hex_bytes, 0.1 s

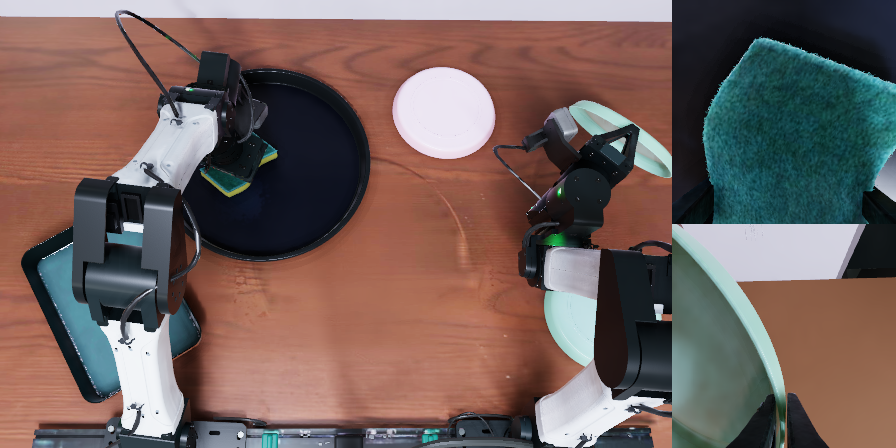R 432 708 394, 70 -4 72, -2 -100 -4, 6. L -146 867 420, 8 98 18, 93 0 -38, 56. Camera 893, 2 94 34, 100 -2 0

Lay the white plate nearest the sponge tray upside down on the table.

8037DA7B185480080EBF97FD7FF80F800800800D1D
